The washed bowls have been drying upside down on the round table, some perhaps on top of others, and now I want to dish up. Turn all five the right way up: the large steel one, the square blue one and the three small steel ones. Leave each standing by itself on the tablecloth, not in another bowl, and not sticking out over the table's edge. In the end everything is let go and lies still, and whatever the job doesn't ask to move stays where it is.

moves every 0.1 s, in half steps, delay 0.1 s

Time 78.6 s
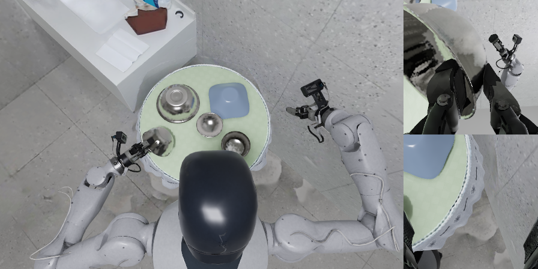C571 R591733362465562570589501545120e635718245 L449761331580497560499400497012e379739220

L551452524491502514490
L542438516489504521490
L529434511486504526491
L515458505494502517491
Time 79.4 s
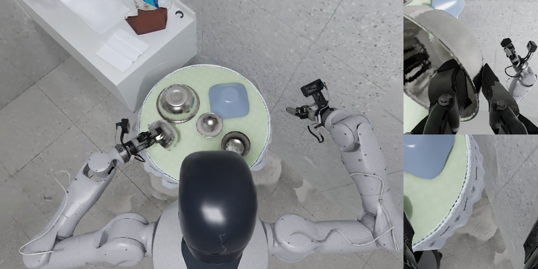C571 R591733362465562570589501545120e635718245 L458748336579518559516402509010e374730228

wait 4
L507502496499508514491
L513502494500518527491
L516500494501522531491
L514506495500520533491
L519510494500520533491
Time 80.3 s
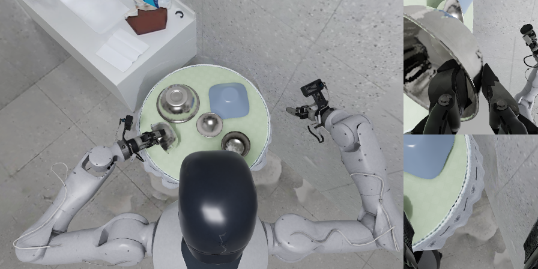C571 R591733362465562570589501545120e635718245 L461750334581533549534406507010e372722234

L520510492500520533491
L512506495500512521491
L513506496501510518491
L520510492500512524491
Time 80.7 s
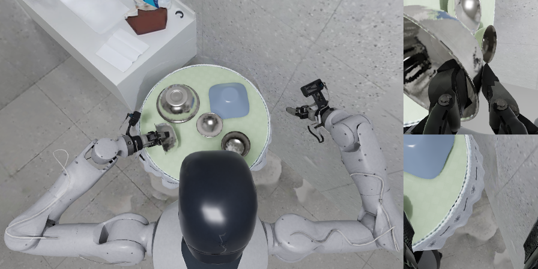C571 R591733362465562570589501545120e635718245 L464752332579548539551414502010e371709243

L517508492500512521491
L519506491500512521491
L520510492500514524491e514456539
L520508492500512521491e514466536
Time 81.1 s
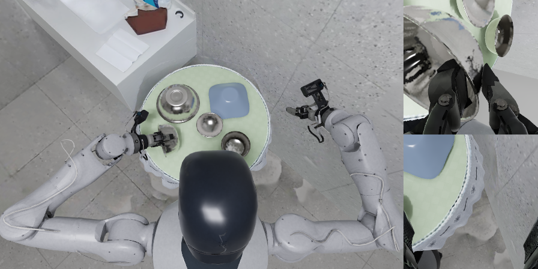C571 R591733362465562570589501545120e635718245 L467754330573560533564423498010e373697250

L522510491499512520491
L523510490500512524491
L522508491502512523491
L523508490500512521491
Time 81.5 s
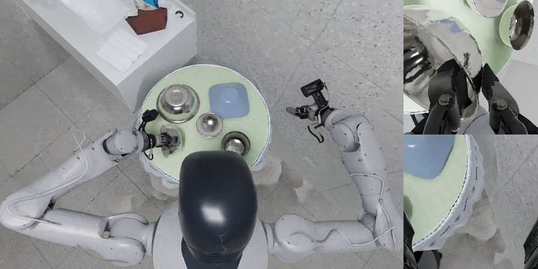C571 R591733362465562570589501545120e635718245 L471757329565571527575435492010e377688258

L523510490500512521491
L524510491502512523491
L524510491502512523491
L526510490502514523491e539468540
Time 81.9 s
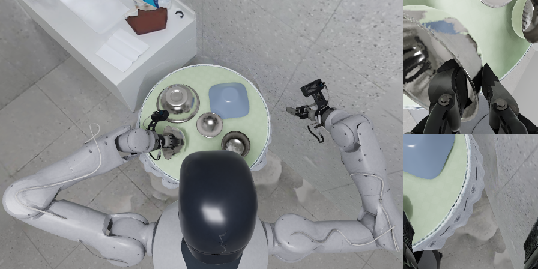C571 R591733362465562570589501545120e635718245 L476759326555581522584447485010e384679266

L523508493502512523491e538474539
L524508491502510523491
L524508491502512523491
L524508491502512523491
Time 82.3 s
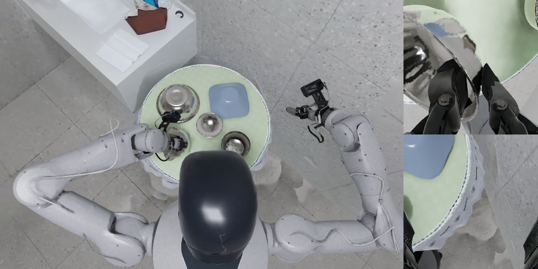C571 R591733362465562570589501545120e635718245 L480761324542589518590462478010e393673273

L523510493502510523491
L526510493503512524491
L523510493502512523491
L523510493502512523491e557484529
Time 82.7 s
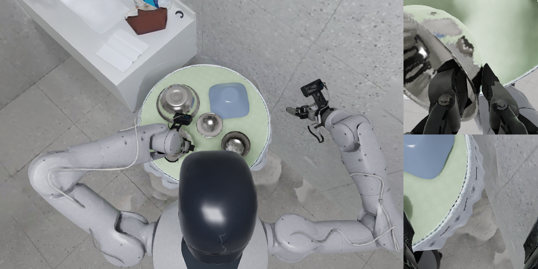C571 R591733362465562570589501545120e635718245 L484764322528595517593478470010e405666280

L523512493503510524491e561486531
L526510493503510521491
L523512493503512521491
L522514494503512524491
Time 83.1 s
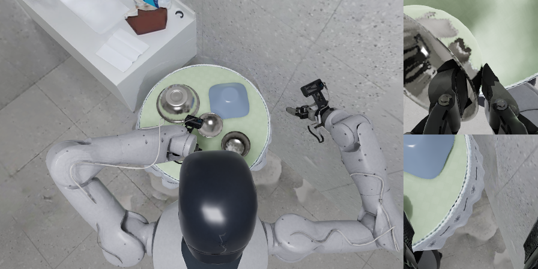C571 R591733362465562570589501545120e635718245 L488766320513598517593494463010e418663285

L520514495503510521491
L521514497505510523491
L520514495506510524491e592480497
L520512495503510521491e590480491
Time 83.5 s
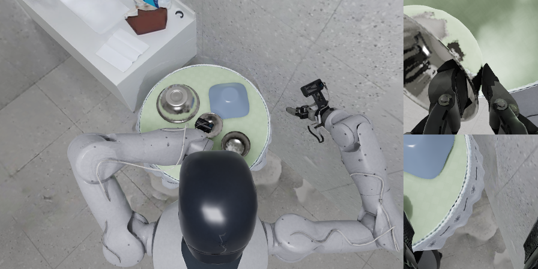C571 R591733362465562570589501545120e635718245 L492769318497598518589510456010e432661288

L511510501505510520491
L511512501505508520491
L510512499506508519491
L513508499505508514491e566492480
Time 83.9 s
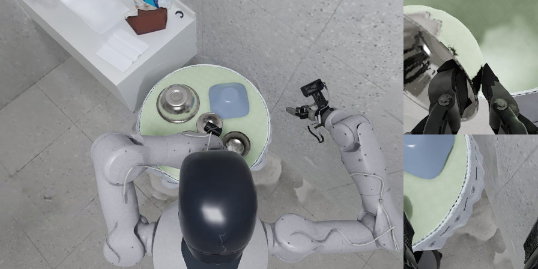C571 R591733362465562570589501545120e635718245 L494772317484596521584525451010e448659287

L508508500502504511491e555492480
L502508509504502507491
L503510506503502506491
L501510501
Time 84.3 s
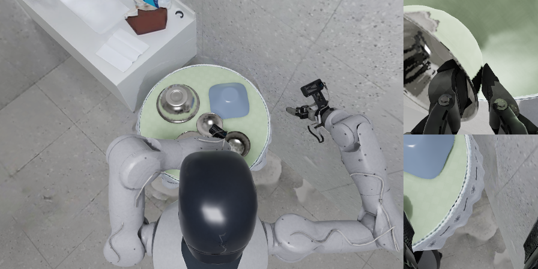C571 R591733362465562570589501545120e635718245 L495774317478595523580531449010e457658285

L501508501501502504491
L501508501e524500491
L503508503501502504491e526500490
L503506506504502504491
